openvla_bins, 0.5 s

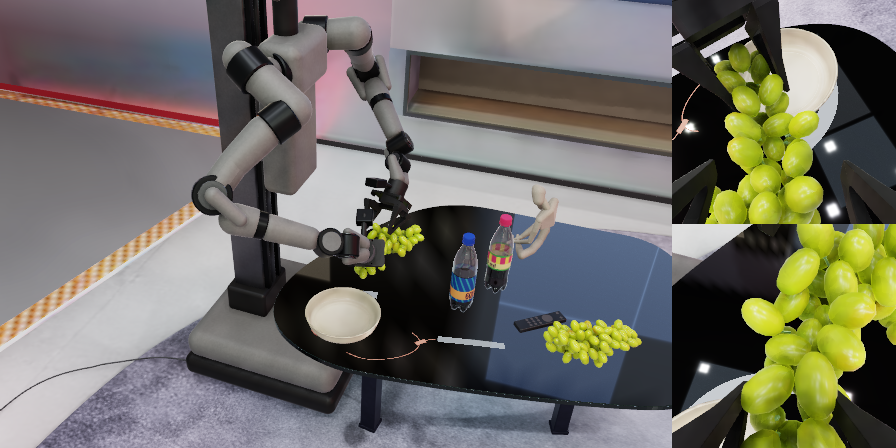R 81 85 1819, 14 17 98, 99 1 -14, 44. L 114 9 1862, -41 89 -19, -73 -20 65, 77. Base. Camera 1247, 0 -83 -56

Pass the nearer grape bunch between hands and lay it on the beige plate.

104 146 110 146 147 151 0 172 97 130 127 89 110 221 128 128 128
